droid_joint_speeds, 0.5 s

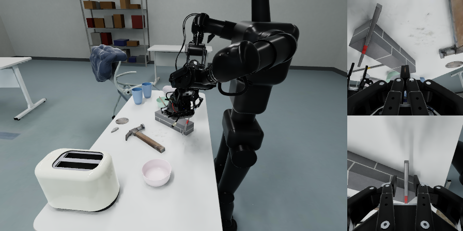R joints 100 -7 -47 98 -82 7 1, 280 -45 78, 6 38 -92, -99 15 0, 34. L joints -69 45 4 -95 -69 22 18, 366 117 139, 23 -57 -79, 93 38 0, 3. Camera 283 904 572, 8 -87 -48, -100 -10 0

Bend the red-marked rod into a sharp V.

[-0.08, -0.02, 0.06, -0.03, -0.07, 0.06, -0.02, 1.00, 0.00, 0.00, 0.00, 0.00, 0.00, 0.00, 0.00, 1.00]
